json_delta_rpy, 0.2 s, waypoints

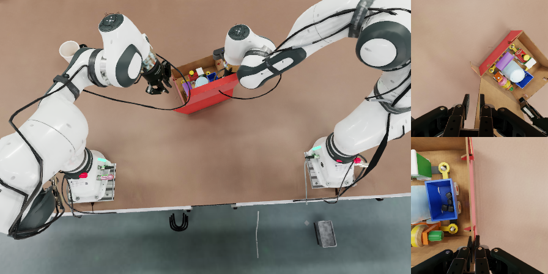R 326 -119 81, -1 0 -100, 31 -95 0, 6. L 227 145 271, -2 -25 -97, 85 -52 12, 20. Camera -255 16 1139, 31 0 -95, -6 -100 -1

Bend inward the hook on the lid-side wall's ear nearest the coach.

{"right": {"position": {"x": -2.0, "y": 0.6, "z": -1.0}, "rotation": {"roll": 0.4, "pitch": 0.3, "yaw": -0.2}, "grip": 0.00}, "left": {"position": {"x": 3.3, "y": -0.8, "z": -21.8}, "rotation": {"roll": 8.4, "pitch": -0.4, "yaw": 8.3}, "grip": 0.22}}
